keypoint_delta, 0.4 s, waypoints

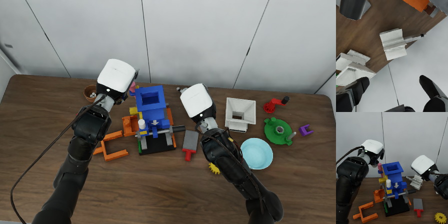R 95 826 440, 29 81 51, -63 -24 74, 76, tips -14 108 183, -9 205 177, -16 123 108, -30 128 112, -51 130 118. L -120 733 457, 9 95 30, 59 -29 75, 38, tips 48 133 169, 45 189 164, 39 129 100, 54 131 101, 76 130 103. Camera 1005, 0 90 44, 100 0 0

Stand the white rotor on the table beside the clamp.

R469610535565450502533501499t500500500i500500500m500500500 L500500500504498505496502495t500500500
